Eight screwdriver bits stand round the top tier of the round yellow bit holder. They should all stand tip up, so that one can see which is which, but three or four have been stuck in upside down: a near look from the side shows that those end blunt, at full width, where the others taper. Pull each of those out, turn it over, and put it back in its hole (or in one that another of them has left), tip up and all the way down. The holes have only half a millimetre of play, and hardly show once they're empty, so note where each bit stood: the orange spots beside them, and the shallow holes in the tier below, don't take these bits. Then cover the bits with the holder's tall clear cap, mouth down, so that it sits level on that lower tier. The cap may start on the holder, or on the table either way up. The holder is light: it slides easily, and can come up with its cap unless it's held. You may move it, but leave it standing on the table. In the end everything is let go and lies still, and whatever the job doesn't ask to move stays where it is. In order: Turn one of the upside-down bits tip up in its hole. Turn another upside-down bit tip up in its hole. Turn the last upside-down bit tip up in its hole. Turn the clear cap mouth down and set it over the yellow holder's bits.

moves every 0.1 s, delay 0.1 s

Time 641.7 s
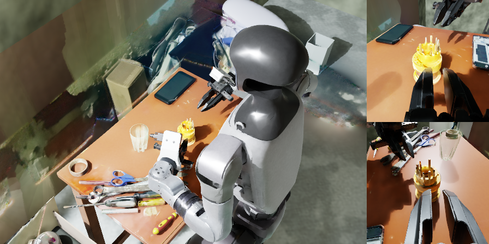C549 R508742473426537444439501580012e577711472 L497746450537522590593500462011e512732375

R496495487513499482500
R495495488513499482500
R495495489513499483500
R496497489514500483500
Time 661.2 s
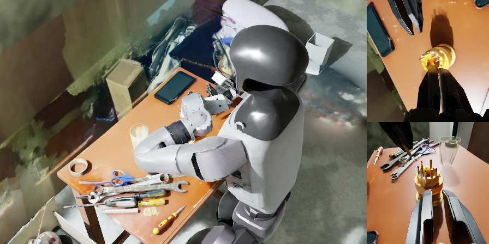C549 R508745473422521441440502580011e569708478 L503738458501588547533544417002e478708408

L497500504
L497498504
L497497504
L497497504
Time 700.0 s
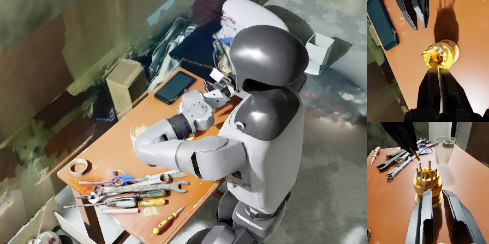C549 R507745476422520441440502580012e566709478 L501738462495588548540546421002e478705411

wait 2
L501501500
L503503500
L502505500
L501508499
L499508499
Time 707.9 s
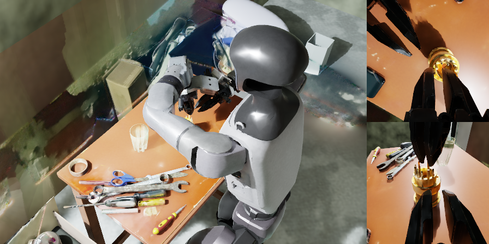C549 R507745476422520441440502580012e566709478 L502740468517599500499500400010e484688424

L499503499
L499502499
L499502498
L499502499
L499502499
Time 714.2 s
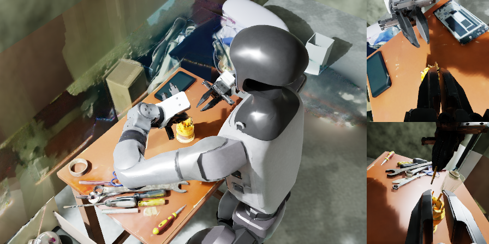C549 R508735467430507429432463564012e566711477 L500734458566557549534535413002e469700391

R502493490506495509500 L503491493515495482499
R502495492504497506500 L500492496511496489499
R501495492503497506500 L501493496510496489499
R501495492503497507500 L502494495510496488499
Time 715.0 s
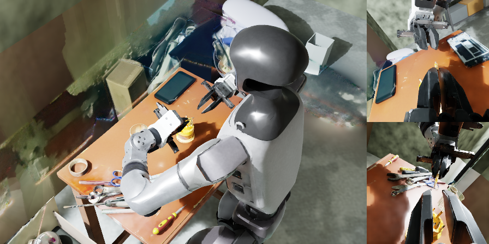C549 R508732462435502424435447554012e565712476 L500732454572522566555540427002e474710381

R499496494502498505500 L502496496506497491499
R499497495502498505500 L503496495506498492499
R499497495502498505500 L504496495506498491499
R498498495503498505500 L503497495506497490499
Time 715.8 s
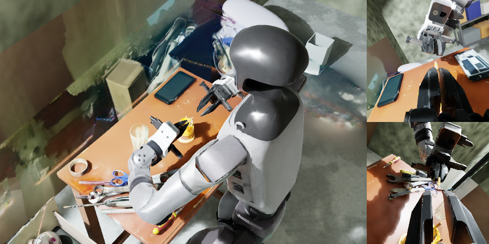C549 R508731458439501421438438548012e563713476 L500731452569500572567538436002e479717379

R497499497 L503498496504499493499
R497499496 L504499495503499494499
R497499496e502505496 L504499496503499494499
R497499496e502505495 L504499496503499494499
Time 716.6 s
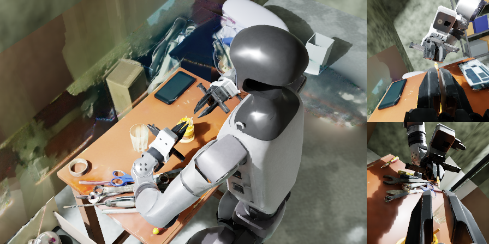C549 R506730456439501421439437547012e563715474 L500730450565487574573535442002e482720379

L503500498
L505501498
L506501498
L506501498
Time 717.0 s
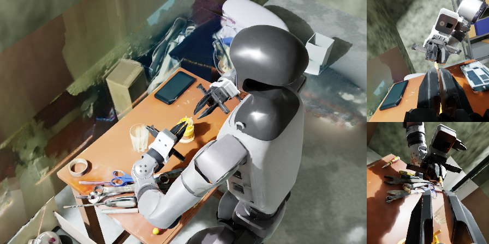C549 R506731456439501421438437547012e563715474 L499730450564485575574535443002e483721379

L505501499
L504501499
L503501499
hold
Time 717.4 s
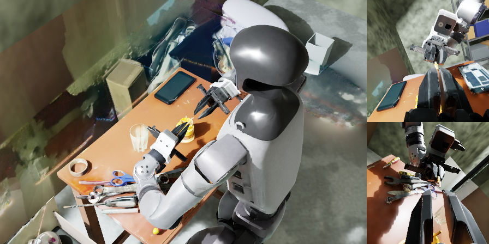C549 R506730456439501421438437547012e564715474 L500730450565484574574534443002e484722379

hold
hold
R497498497
R494496494500499499500
R492497490
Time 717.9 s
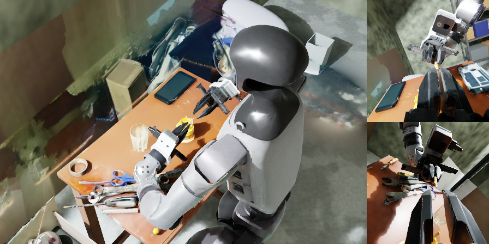C549 R505730456438499421439437548012e564715474 L501730449565484574574534442002e484722379

R491499488
R493500491
R496501495
hold
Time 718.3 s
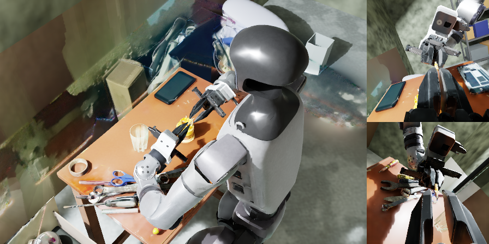C549 R503730452440501420437438547012e564715474 L501730449565484574574534442002e484722379

hold
hold
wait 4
R500499500501500501489
R500499500501500501489
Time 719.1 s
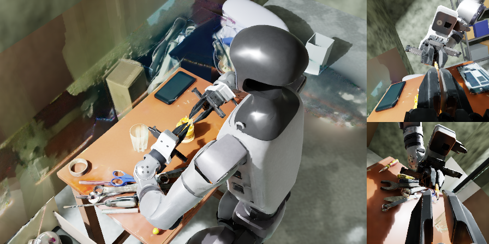C549 R502730451440501420437438547007e564715474 L501730449565484574574534442002e484722379

hold
hold
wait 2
L500500500500501500514
L500500500500501501510
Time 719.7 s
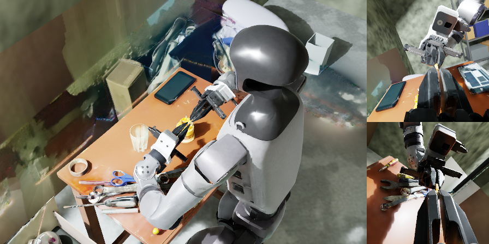C549 R502730451439501420438437546003e564715474 L500730449565484574575534443002e484722379

L499500500500500500506
L498498501
L499499501
hold
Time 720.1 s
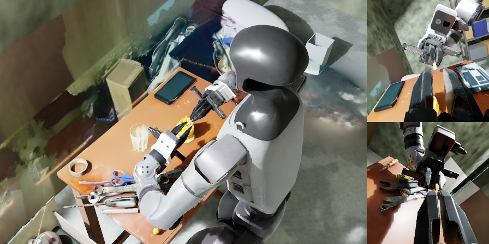C549 R502729451440501420438437546003e564715474 L501730449566484574574534442012e484722379

R501501502 L496499496
R502501504 L492499491
R503501505 L490499487
R503499506 L489500486
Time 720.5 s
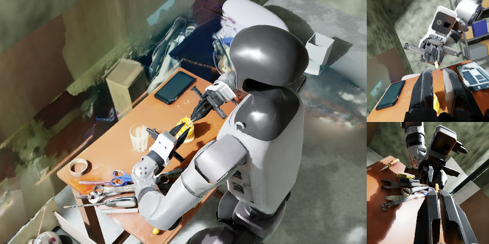C549 R503730451440502420438436545002e564715474 L500730448566484574574534442012e484721378

R502499504 L492500490
R501499506504499498499 L491501490496497499500
R499500507510497496499e501494505 L490503489492494499500
R499500506511496496499e500493506 L492503490492494498500
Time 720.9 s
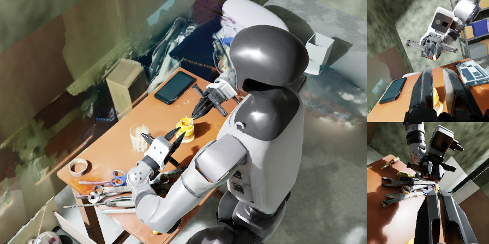C549 R503729454440504420437436544002e564714475 L496730444564486576575532442012e483720375

R498500507513496496499 L496508497492495498500
R499501509515495495499 L497513501490494498500
R500501507512496496499 L498513502491495498500
R499501506512496496499 L501514504491495498500
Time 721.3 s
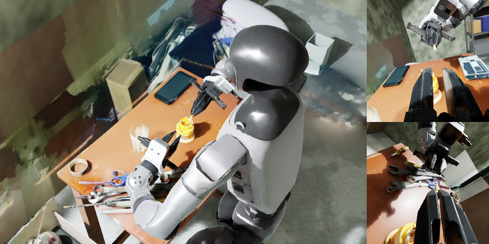C549 R503729456446520419432433529002e563710478 L493733443557493582580524446012e482717371

R499501507513496496499 L502514507490495498500
R499500507513496496499 L504514506490496498500
R499501508513497496499 L504514507490495498500
R499501508513496496499 L505514509490494498500
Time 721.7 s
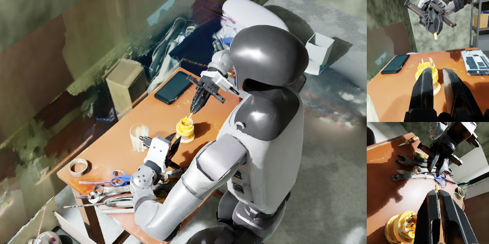C549 R503730458451534420428433515002e563706481 L493737445552500586584516449012e482717370

R499500508513497496499 L505513508490495499500
R499500508513496496499 L505513508489495499500
R500501509514496495499 L505513509489494499500
R499501508512496496499 L505510508491495499500e503503499
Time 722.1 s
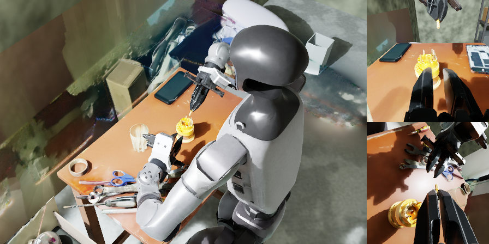C549 R503730461457549424424435501002e562702483 L494741449545509589588508454012e482717369

R500502509513497496499 L505510509491495499500e503504500
R499502509513497496499 L504510510491494499500
R499501509513497496499 L504509510491495499500
R499501509514496495499 L504505506495497499500
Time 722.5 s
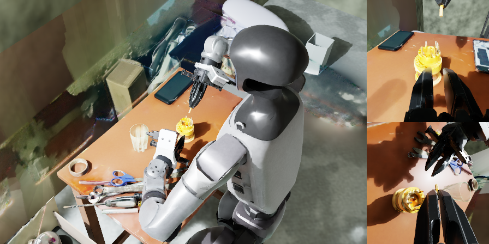C549 R503730464463562431422439487002e560699484 L496744452539518590592501460012e483717370

R499502511517495494499 L504503502
R499503513519495494499 L502500500
R500504513519495494499 L502500500
R500503510513497496499 L502500500
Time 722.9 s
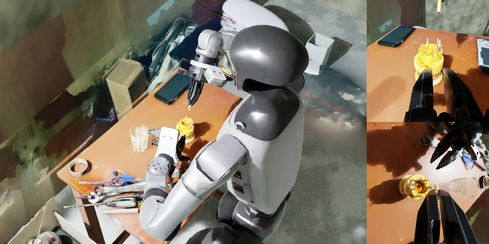C549 R502731467472577442420448470003e557696485 L496745453537521590592500462012e483717370

R500504508513497496499 L502500500
R500505508514497496499
R499504507513497497499e495488503
R499505505507499498499e496490502
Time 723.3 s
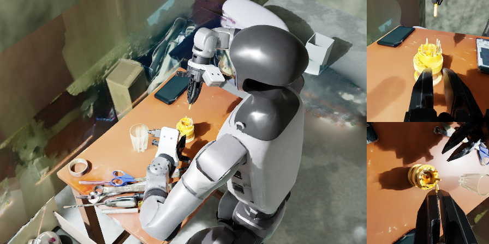C549 R502732469478586454420458458003e555694486 L496745453537521590592499462012e483718370

R500506503
R499507501
R498505502
R498504501
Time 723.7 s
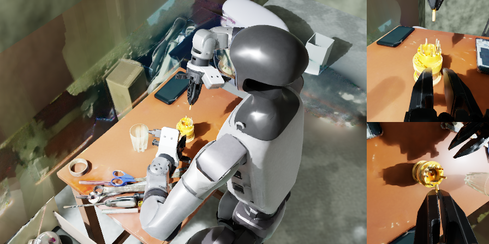C549 R503734470480588458419461456003e555692486 L496745453538521590592499462012e483718370

R499504501
R499504501
R499505501
R498504500
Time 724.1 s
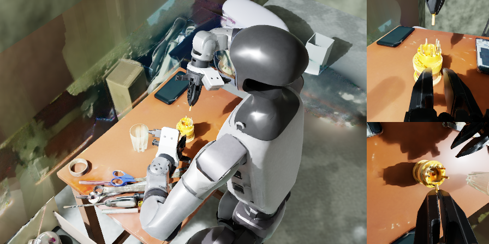C549 R503735470480589458419461456003e555693486 L496745453538521590592499462012e483718370

R498504500
R498504501
R499504501
R499504501
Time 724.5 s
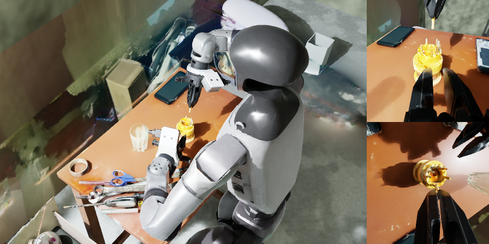C549 R502737470480589458419461456003e554693486 L496745453538521590592499462012e483718370

R499504501
R498504500
R499503500
R499502500
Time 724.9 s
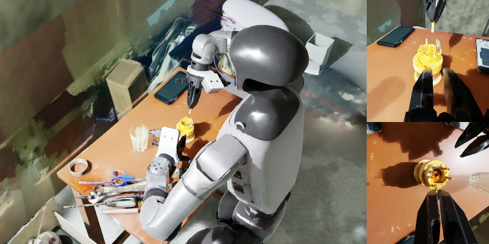C549 R502738470480589458419461456003e554694486 L496745453538521590592499462012e483718370

hold
hold
hold
hold
R498501500
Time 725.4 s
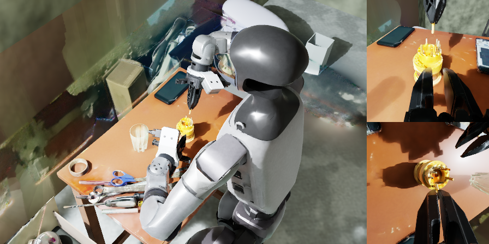C549 R503739470480589458419461456003e554694486 L496745453538521590592499462012e483718370

R498502499
R498504499
R499505499
R499506500
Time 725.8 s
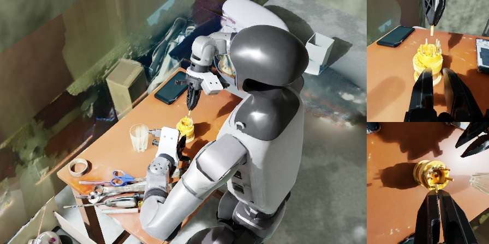C549 R502739470480588458419460456003e554695486 L496745453538521590592499462012e483718370

R500506501
R500505500
R500504500
R500504500
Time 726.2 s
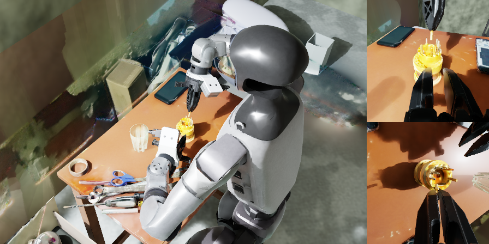C549 R502741470479588458419460456003e554696485 L496745453538521590592499462012e483718370

R500504500
R500504500
R500504499
R500504499
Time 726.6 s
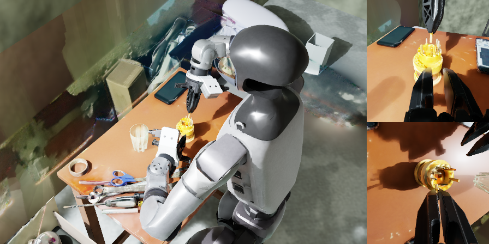C549 R502743470479588458419460456003e553696485 L496745453538521590592499462012e483718370

R501503500
R501503500
R501502500
R500502501
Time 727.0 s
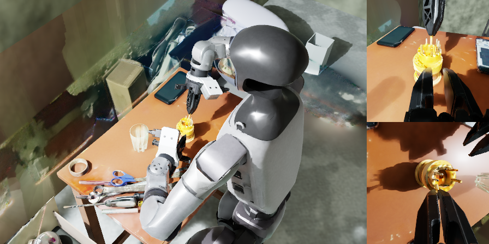C549 R502744470479588458419460456003e553697485 L496745453538521590592499462012e483718370

R501501501
R501502502
R501501502
R502501503
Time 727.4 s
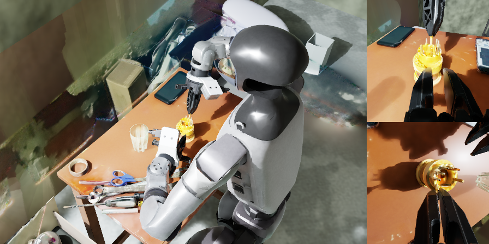C549 R502744470479588458419460456003e553697485 L496745453538521590592499462012e483718370

R502501503
R502501503
R502501503
R502500503
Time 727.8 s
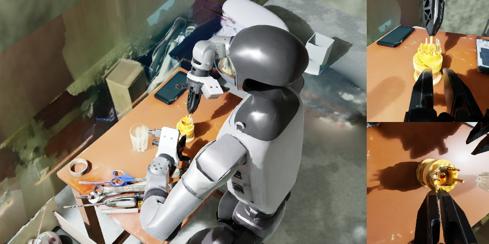C549 R502744471479588457420460456003e553697485 L496745453538521590592499462012e483718370

R502500502
R501500502
R501500502
R501500502
R501500502
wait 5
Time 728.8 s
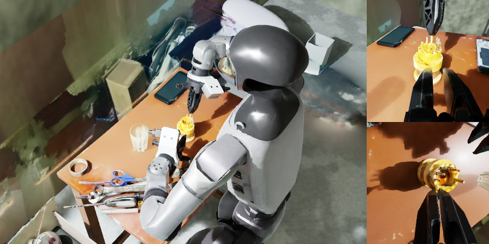C549 R503744471479588458419460456003e553697485 L496745453538521590592499462012e483718370

hold
R499500499504499498499
R499500498509499497499
R499500497512499496499
R499500497513498496499
R498501497515499494499
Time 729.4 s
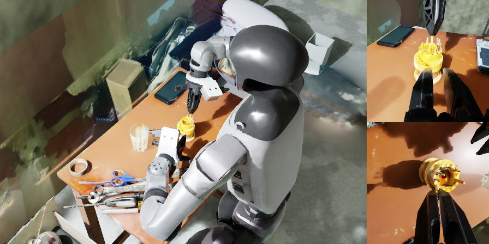C549 R503744471483593466418468453003e553696485 L496745453538521590592499462012e483718370

R497501496517499492499
R496501495519499492499
R497501494519499492499
R497502495518499492499
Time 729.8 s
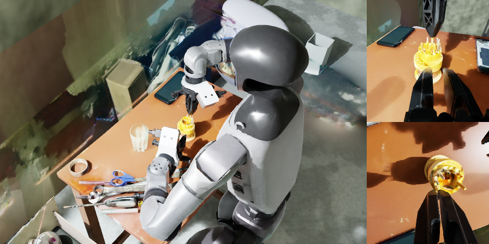C549 R503744470494599486416488447003e549695485 L496745453538521590592499462012e483718370

R497502496517500493499e478491498
R497503497510500496499e484488500
R499503499505500499499
R501505498
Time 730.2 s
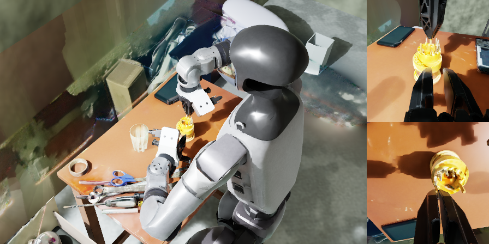C549 R502744469502600503416503445003e543693485 L496745453538521590592499462012e483718370

R499501498
R497500498
R497499498
R497499498500498501514
R497499497499498501508
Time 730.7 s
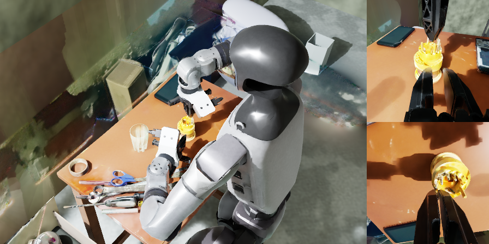C549 R503745469503600504416505446004e543693485 L496745453538521590592499462012e483718370

R498499498
R498500499
hold
hold
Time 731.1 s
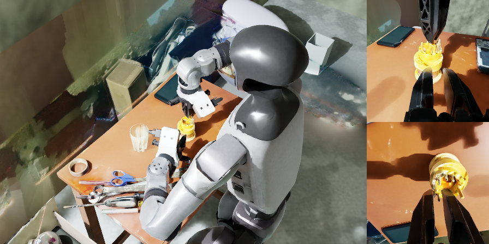C549 R502746469502600503416504445010e543693485 L496745453538521590592499462012e483718370

hold
R500493500
R500487500
R500484499e499481503
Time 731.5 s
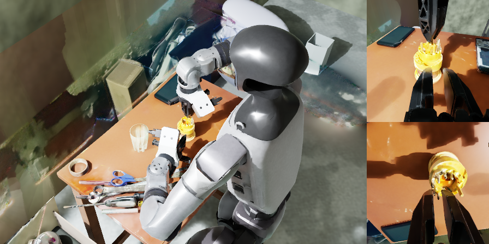C549 R501744469502600504417503445010e543692485 L496745453538521590592499462012e483718370

R498486497499504500500e495480502
R497491494498507498500
R497495491496508498500
R496497493497507498500
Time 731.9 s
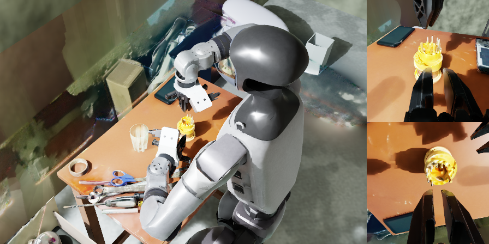C549 R499739468500600503415502448010e541686485 L496745453538521590592499462012e483718370

R496498495498506499500e493490498
R495499496498505499500e492488498
R498502497498505498500
R500505498498505498500
